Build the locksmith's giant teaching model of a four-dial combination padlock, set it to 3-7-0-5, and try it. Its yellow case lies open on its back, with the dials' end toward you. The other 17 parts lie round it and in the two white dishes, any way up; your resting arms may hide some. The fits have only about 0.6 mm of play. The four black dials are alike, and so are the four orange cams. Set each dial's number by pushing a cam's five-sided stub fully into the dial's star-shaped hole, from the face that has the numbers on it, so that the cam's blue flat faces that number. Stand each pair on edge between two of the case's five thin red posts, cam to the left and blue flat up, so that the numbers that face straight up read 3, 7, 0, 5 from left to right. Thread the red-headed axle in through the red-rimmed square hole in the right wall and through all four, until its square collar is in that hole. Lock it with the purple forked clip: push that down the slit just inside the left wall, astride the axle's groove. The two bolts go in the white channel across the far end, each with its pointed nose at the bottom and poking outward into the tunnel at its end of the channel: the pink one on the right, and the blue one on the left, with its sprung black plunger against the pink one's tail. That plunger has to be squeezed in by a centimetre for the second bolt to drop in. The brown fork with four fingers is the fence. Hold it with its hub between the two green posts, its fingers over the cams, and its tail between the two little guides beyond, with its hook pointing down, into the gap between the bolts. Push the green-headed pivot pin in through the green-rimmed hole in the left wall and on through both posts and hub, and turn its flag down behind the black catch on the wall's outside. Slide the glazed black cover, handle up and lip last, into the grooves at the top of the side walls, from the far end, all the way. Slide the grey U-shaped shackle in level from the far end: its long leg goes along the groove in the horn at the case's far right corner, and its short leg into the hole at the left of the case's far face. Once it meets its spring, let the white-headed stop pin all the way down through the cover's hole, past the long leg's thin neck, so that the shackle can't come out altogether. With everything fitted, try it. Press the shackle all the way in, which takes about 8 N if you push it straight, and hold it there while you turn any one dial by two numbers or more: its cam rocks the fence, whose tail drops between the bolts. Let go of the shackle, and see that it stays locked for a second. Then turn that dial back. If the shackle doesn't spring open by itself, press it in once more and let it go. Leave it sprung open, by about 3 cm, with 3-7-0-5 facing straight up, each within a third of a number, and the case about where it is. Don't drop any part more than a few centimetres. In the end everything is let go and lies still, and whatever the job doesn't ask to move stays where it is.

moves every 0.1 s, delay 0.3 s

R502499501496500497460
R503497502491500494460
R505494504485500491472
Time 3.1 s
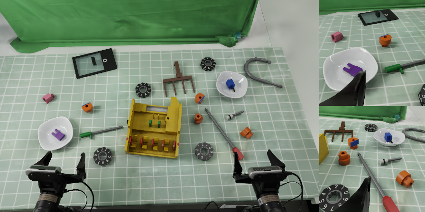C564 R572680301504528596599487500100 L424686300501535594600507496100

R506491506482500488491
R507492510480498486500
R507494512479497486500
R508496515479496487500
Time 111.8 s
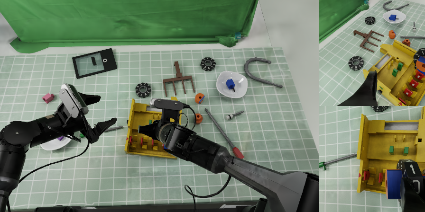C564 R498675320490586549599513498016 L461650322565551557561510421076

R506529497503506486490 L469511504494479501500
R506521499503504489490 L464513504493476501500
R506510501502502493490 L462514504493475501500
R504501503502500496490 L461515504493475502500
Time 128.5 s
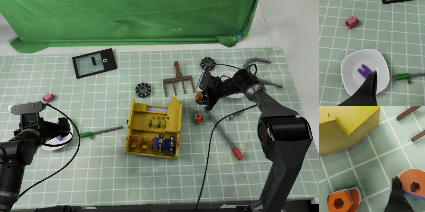C564 R537709363452584525537493593039 L416670319492577563599503510076

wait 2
R499491499
R498482499499501500490
R490470501498506500490
R482459505498510501490
R471457509497515503490
R465462511496519504490
R473473508497515503490
R471478509496517503490
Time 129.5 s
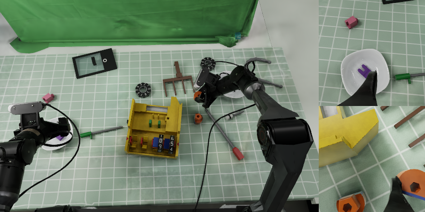C564 R534703363455585526543496590039 L416670319492577563599503510076

R468479511496519503490
R462479513495523504490
R458483513494525504490
R458489513494525504490
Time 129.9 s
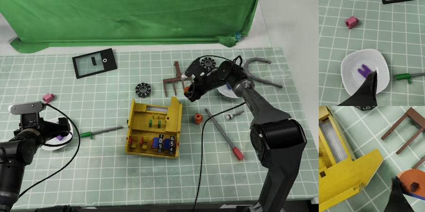C564 R523696366459586529561503579039 L416670319492577563599503510076

R459492514493525504490
R460496514494525504490
R460498514494526504490
R461501512493525504490
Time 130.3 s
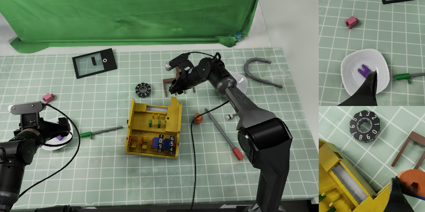C564 R509694369465588532579510560039 L416670319492577563599503510076

R462503512493525504490
R474501508495517502490
R479502507496515502490
R482503508497513502490
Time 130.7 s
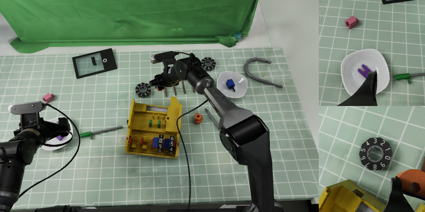C564 R495696374471589534592517535039 L416670319492577563599503510076

R481503508497513502490
R483502506497512502490
R487501505498509501490
R490500504499507501490
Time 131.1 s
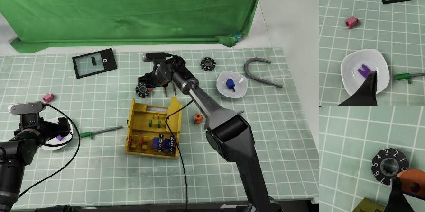C564 R489699376475591534596519520039 L416670319492577563599503510076

R492499504499506501490
R494498505500506501490
R494498504500505501490
R494498504500505501490
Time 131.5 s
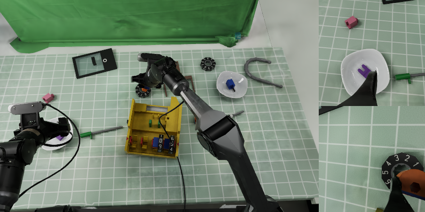C564 R485702377477592533597520512039 L416670319492577563599503510076

R494497504500504501490
R497496503500503501490
R499494502
R501493502
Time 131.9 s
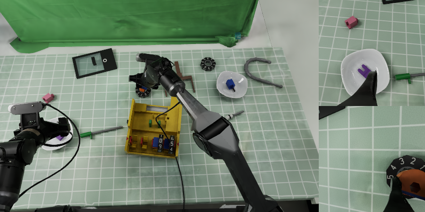C564 R483704377478592533598521507039 L416670319492577563599503510076

R501492503
R500492503
R500492503
R501494502
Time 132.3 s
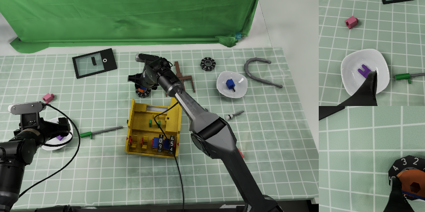C564 R482704377479592533598521505039 L416670319492577563599503510076

R501497501
R501498501
R501498501
R501498500
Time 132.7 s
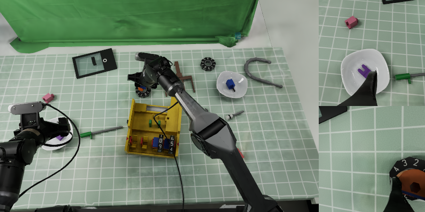C564 R482703378479592534598521505039 L416670319492577563599503510076

hold
hold
R500498501
R500498501
R500498501
R500498501
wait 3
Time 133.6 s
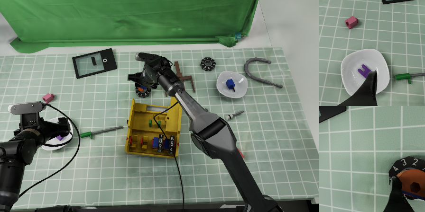C564 R482703378479592533598521505039 L416670319492577563599503510076

R502502502500499500490
R503504504
R503506504500498500490
R502505503
R499505501
R498508500
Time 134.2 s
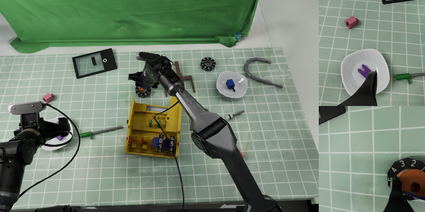C564 R483703379479592534598521505039 L416670319492577563599503510076

R497511499
R497511499
R498511498
R499510498
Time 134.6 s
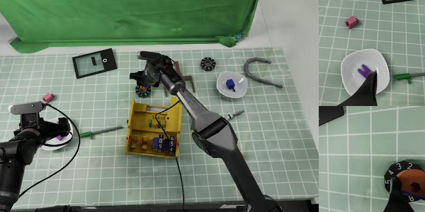C564 R484703379479591535598521506039 L416670319492577563599503510076

R499509498
R501508500
R503509501
R505508502
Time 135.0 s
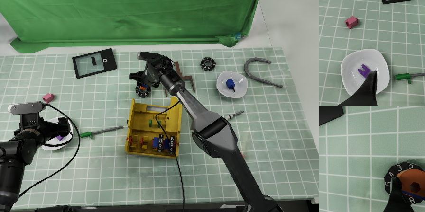C564 R484704380479591535598521506039 L416670319492577563599503510076

R505508503
R503507502
R501506500
R499505498
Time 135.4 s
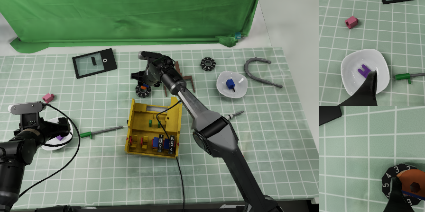C564 R485704381479591535598521506039 L416670319492577563599503510076

R498504498
R499505498
R498504498
R499504498
R499503498
R500502499
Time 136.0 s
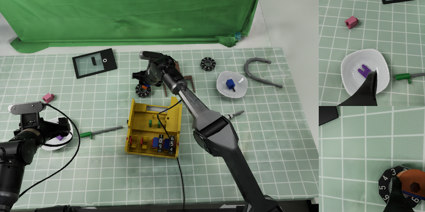C564 R486705381478591534598521506040 L416670319492577563599503510076

R500502499
R500502499
R500502499
R500502499
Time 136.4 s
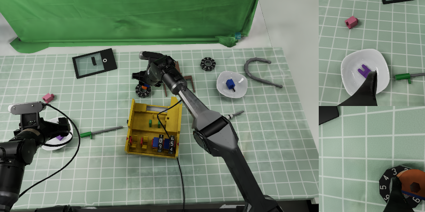C564 R485705381478591534598521507040 L416670319492577563599503510076

R500502499
R500502499
R500502499
hold
R500502499
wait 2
R501502500500500499490
R501503501501500498490
R500504500504500496490
R498504499506500494490
R499505500507500491490
R499506500508500490490
R499507500508501491490
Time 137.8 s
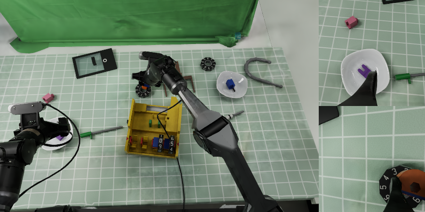C564 R485705381479591535598520507039 L416670319492577563599503510076

R499508500508501492490
R499508500507501492490
R499509500506500492490
R499510499506500492490
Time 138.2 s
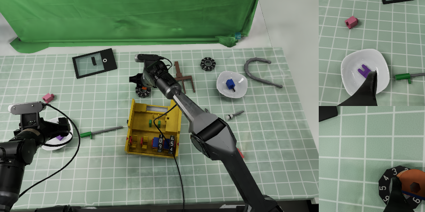C564 R485705381487590543599510509039 L416670319492577563599503510076

R499511499506501492490
R499512499506501492490
R500513499506501492490
R500512499504500494490
